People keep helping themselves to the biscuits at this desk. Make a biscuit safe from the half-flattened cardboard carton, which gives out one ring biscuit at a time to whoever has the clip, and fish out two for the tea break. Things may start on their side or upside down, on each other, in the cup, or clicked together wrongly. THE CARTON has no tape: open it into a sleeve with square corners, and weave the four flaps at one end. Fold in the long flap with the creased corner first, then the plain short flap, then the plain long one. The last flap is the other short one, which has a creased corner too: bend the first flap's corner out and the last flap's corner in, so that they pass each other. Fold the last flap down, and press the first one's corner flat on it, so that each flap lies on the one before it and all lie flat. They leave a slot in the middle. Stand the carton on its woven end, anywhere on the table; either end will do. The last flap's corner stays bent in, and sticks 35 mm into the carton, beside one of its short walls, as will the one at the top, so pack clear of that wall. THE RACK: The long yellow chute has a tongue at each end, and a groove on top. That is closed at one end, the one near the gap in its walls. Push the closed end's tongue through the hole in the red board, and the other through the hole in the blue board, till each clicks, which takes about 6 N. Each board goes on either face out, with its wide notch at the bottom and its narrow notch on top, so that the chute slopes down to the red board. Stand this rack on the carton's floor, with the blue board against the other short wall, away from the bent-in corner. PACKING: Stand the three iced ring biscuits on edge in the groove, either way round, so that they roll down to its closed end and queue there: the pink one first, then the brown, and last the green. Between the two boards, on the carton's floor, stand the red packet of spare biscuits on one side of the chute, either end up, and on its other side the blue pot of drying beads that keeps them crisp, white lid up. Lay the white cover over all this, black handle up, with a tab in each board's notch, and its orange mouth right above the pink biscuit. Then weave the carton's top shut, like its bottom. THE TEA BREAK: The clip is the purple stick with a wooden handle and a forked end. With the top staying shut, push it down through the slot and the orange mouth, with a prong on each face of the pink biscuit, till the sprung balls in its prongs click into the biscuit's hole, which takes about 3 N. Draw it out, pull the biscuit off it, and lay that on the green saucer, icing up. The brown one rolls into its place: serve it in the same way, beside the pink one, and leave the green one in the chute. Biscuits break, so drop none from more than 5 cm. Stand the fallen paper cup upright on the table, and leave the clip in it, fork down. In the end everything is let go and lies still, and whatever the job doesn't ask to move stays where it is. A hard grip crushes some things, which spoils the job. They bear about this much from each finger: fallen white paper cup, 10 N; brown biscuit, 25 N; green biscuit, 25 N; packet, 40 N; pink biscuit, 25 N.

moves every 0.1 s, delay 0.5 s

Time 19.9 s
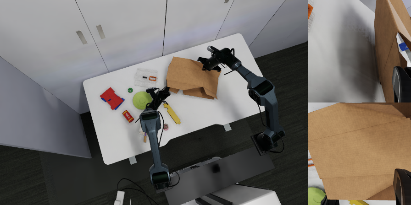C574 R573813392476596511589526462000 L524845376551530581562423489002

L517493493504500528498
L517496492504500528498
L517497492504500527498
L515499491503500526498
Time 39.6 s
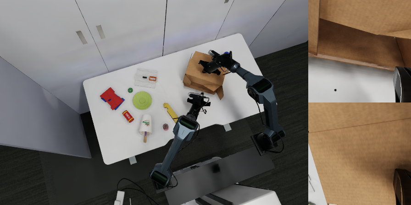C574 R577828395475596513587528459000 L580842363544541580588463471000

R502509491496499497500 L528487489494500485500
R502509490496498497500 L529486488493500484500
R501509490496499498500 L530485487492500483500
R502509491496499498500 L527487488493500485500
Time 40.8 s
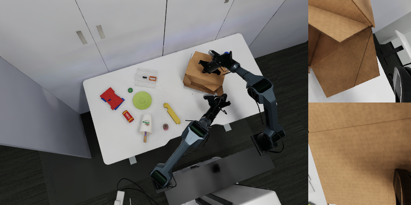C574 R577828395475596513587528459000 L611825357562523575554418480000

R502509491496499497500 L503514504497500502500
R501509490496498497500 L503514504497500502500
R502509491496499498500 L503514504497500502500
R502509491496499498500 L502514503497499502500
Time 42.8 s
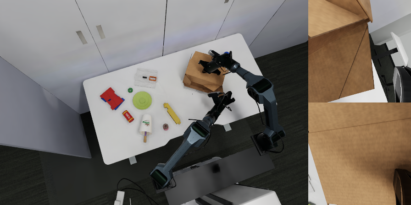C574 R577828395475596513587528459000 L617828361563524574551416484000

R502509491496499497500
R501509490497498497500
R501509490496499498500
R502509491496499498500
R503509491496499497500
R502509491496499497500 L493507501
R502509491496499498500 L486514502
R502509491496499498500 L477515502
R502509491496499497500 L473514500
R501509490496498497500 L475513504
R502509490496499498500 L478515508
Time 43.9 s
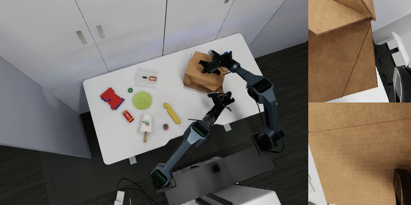C574 R577828395475596513587528459000 L617829361562525574552416485000

R502509491496499498500 L485510495501501500500
R502509491496499497500 L490507483
R501509490497498497500 L492506478500500502500
R502509490496499498500 L498496480504499506500
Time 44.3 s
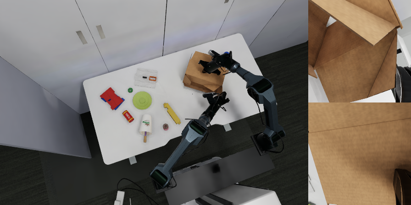C574 R577828395475596513587528459000 L609834362561525575553416485000

R502509491496499498500 L506485482509499510500
R503509491496499497500 L511478483512500514500
R502509490496499497500 L512477483513500516500
R502509490496499498500 L508483488509500511500
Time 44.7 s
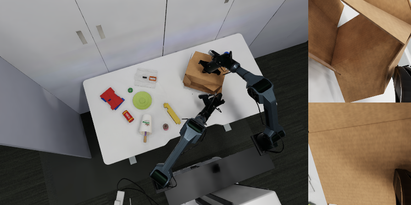C574 R577828395475596513587528459000 L604838360562526574553417485000

R502509491496499498500 L504491493504500505500
R502509491496499497500 L501496497
R501509490496498497500 L500497498
R502509490496499498500 L500497498
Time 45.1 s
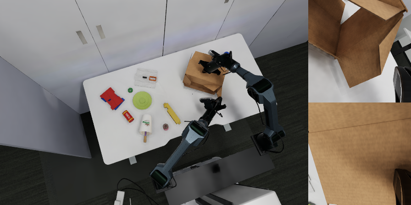C574 R577828395475596513587528459000 L606835354557528577566428478000

R502509491496499498500 L501496498
R502509491496499497500 L501496499
R501509490496498497500 L502497499
R502509490496499498500 L501499499
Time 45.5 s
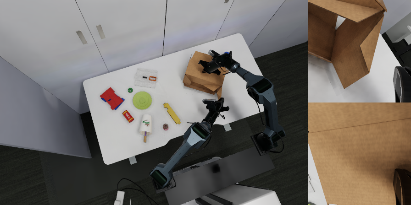C574 R577828395475596513587528459000 L606834352556528578569432475000

R502509491496499498500 L501500498
R502509491497499497500
R501509490496498498500
R502509491496499498500
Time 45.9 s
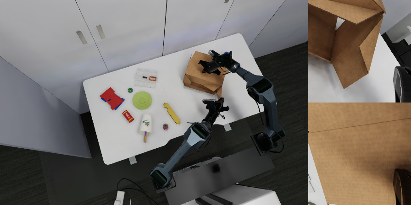C574 R577828395475596513587528459000 L606833352556528578569432475000

R502509491496499497500
R501509490496499498500
R502509490496499498500 L487504508502499504500
R502509491496499497500 L474508515504498509500
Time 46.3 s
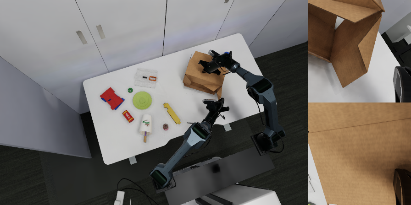C574 R577828395475596513587528459000 L607833352556528578569432475000

R501509490496499498500 L464511521506497512500
R502509490496499498500 L459513524506497513500
R502509491496499497500 L460514522506498513500
R502509490496499497500 L462516519506499513500
R502509490496499498500 L463521515505500513500
R502509491496499498500 L463525513505500513500
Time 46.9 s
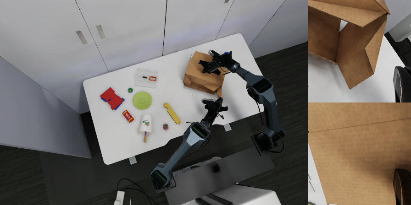C574 R577828395475596513587528459000 L603834354554530579572436475000

R502509491496499497500 L464526512504500513500
R502509490496499497500 L465528510504500512500
R502509490496499498500 L466530509504500512500
R502509491496499498500 L466530508504500511500
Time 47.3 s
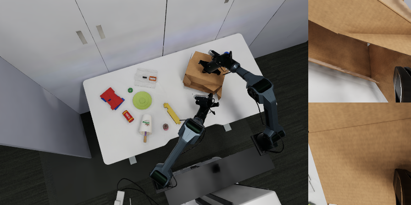C574 R577828395475596513587528459000 L589838361546532583582448475000

R502509491496499497500 L467530509504500511500
R502509490497499498500 L467528511504500511500
R502509490496499498500 L474522510504500508500
R502509491496499497500 L489512516503501505500
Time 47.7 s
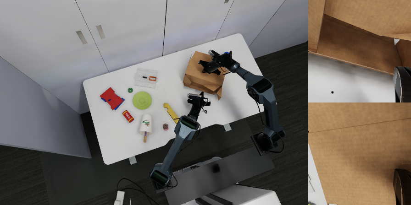C574 R577828395475596513587528459000 L577846365540535584588460474000

R501508491497499498500 L502503523503501502500
R502509490496499498500 L506500518
R502509491496499498500 L503502509
R502509491497499498500 L503501508
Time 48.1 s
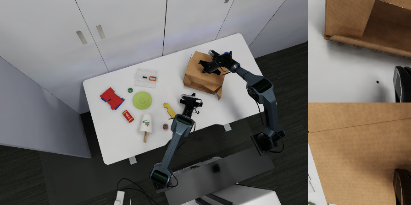C574 R577828395475596513587528459000 L566856367535539585593472475000

R502509490496499497500 L504497514
R502509490496499497500 L506492520
R502509491496499498500 L507489522
R502509491496499498500 L508484527
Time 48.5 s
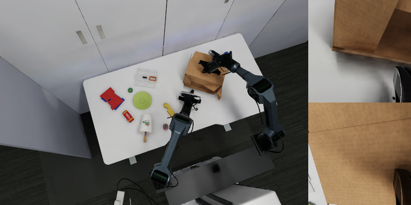C574 R577828395475596513587528459000 L565856373534536587593475474000

R502509490496499498500 L510481532504501499500
R501509490496498497500 L507481527505501498500
R502509491496499498500 L504481520506500498500
R503508491496499498500 L502483514506500498500
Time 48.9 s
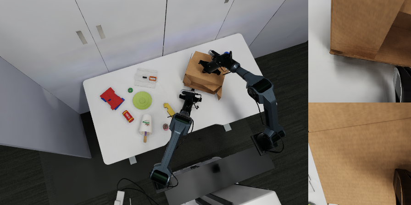C574 R577828395475596513587528459000 L566857377534541585594476475000

R502508491497499498500 L502484512506500498500
R502509491496499498500 L502483496506501499500
R502508491496499498500 L501482481506502499500
R502508491497499498500 L502484482506502500500
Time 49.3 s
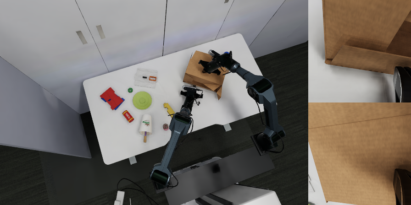C574 R577828395475596513587528459000 L568856381534542584594476475000

R503508491496499498500 L513490477505505502500
R502508491496499498500 L523493473505508505500
R502508491497499498500 L530491469506510506500
R502509491496499498500 L524492477505508505500
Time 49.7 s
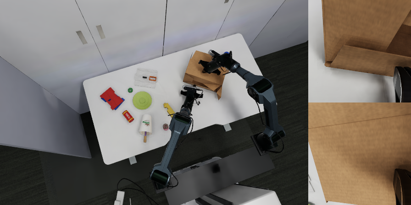C574 R577828395475596513587528459000 L568854381534540585593476474000

R502508491496499498500 L522492476505508505500
R502508492497499498500 L522491473505508505500
R502509491496499498500 L524490469506509505500
R502508491496499498500 L520493474505507504500
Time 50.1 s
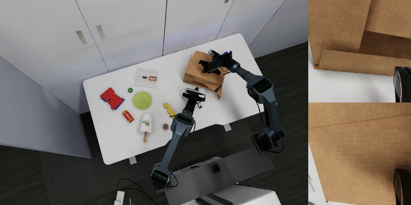C574 R577828395475596513587528459000 L574849373540535585592481465000

R503508491496499498500 L516494478504506504500
R502508491496499498500 L512495480503505504500
R502508491496499498500 L510495482503504503500
R502508491496499498500 L509496483503504503500
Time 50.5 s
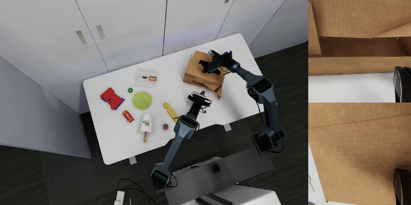C574 R577828395475596513587528459000 L581845366545532583589488456000

R502508491496499498500 L507498486502503502500
R502509491497499498500 L505499488502502502500
R502509491496499498500 L504500490501502502500
R502508491496499498500 L503500490501502502500
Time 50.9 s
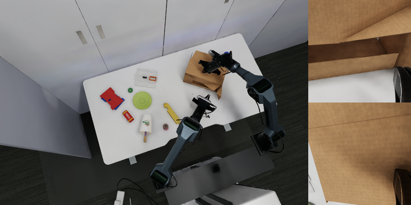C574 R577828395475596513587528459000 L588842360550530581586494449000

R502508491497499498500 L503500490
R502508491496499498500 L504500490501502501500
R502508491496499498500 L503501492
R502508491497499498500 L501501494
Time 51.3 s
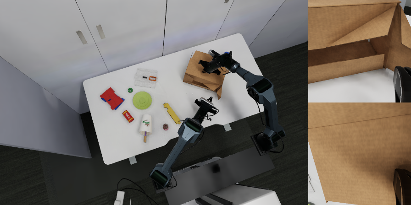C574 R577828395475596513587528459000 L591841356553529580584497446000

R502508491497499498500 L499502496
R502508491496499498500 L499503496
R502508492497499498500 L499503496
R502508492497499498500 L499503496
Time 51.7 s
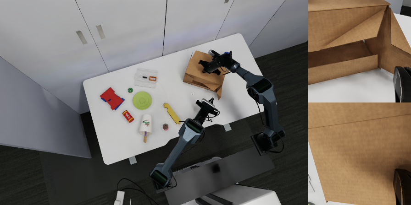C574 R577828395475596513587528459000 L592840354554528579583499444000

R502508491496499498500 L499503497
R502508491497499498500 L499502498
R502509491496499498500
R502508491496499498500
R502508492497499498500
R502508491497499498500
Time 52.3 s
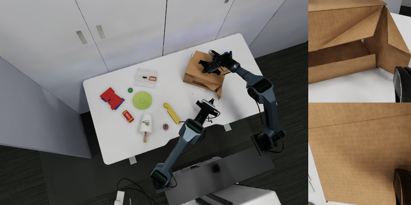C574 R577828395475596513587528459000 L592840353555528579582499443000

R502509491496499498500
R502508491497499498500
R502508491497499498500 L511506491501499500500
R502508491496499498500 L521511482501498499500
R502507492497499498500 L525513479
R502508492497499498500 L528516481502497499500
R502509491496499498500 L529518487502496499500
R502508491497499498500 L530517504502496499500
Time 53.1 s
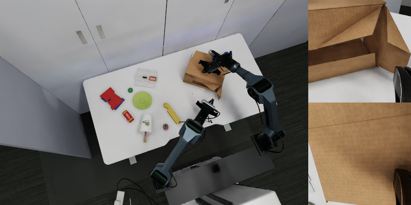C574 R577828395475596513587528459000 L593840352554528579583499444000

R502508491496499498500 L529517519
R502508491496499498500 L519513520
R502508491497499498500 L516513525
R502508491496499498500 L516514530
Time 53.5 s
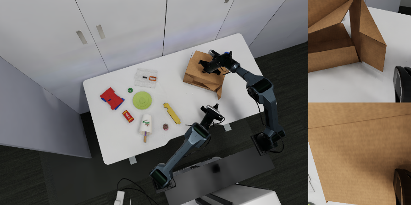C574 R577828395475596513587528459000 L601844345553527580584500445000

R502508491496499498500 L511512525
R502508491497499498500 L509510522
R503508491496499498500 L509511521
R502508491496499498500 L495512518
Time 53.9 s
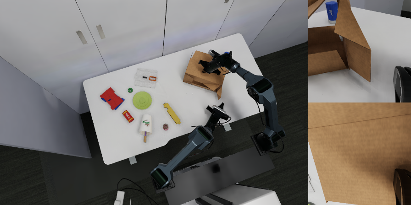C574 R577828395475596513587528459000 L611848350552523582585500447000

R502508492497499498500 L479513514
R502509491496499498500 L467512512
R502509491496499498500 L464510511
R503508491496499498500 L466505514
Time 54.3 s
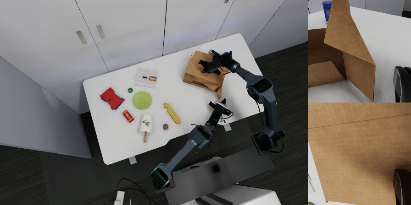C574 R577828395475596513587528459000 L616850358551523583585500447000

R502508491496499498500 L468500518
R502509491496499498500 L473499525
R502508491496499498500 L478499529
R502508491497499498500 L487499534
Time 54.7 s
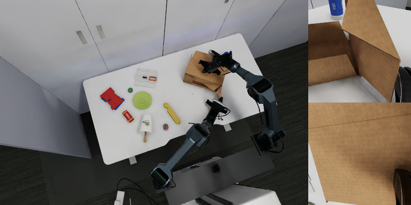C574 R577828395475596513587528459000 L608855361551527582585501447000

R502509491496499498500 L493501537
R502509491496499498500 L494501528
R503508491496499497500 L492500519
R503508490496499497500 L487501498
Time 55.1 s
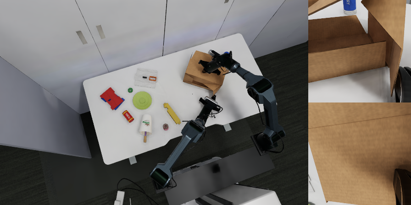C574 R577828395475596513587528459000 L599856367551525582585501447000

R502509490496499498500 L482503482
R502509490496499498500 L481503475
R502508490496499497500 L482493472
R502508490496499497500 L485483471
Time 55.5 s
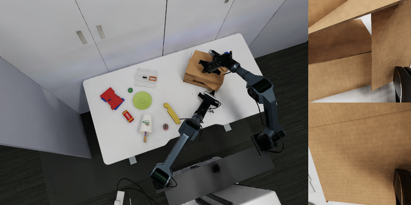C574 R577828395475596513587529459000 L599856373553525581584501445000

R502509490496499498500 L488462484
R503509490496499498500 L490447498
R503509490496499497500 L489439506
R502508491496499498500 L487438507
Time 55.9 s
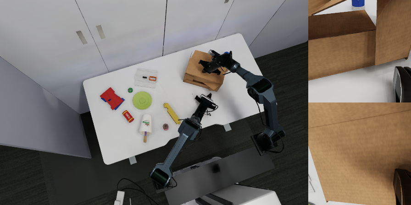C574 R577828395475596513587529459000 L594858367551527582585501447000

R502508491496499498500 L491454514
R503509490496499498500 L497468521
R502509490496499498500 L500485516
R502508490496499497500 L500494510
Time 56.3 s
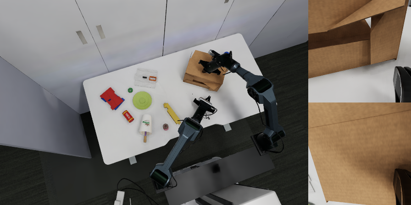C574 R577828395475596513587529459000 L589844362551525583585501448000

R502508491496499498500 L500498504
R503509490496499498500 L500499503
R503508490496499497500 L500499503
R502508490496499498500 L500498503
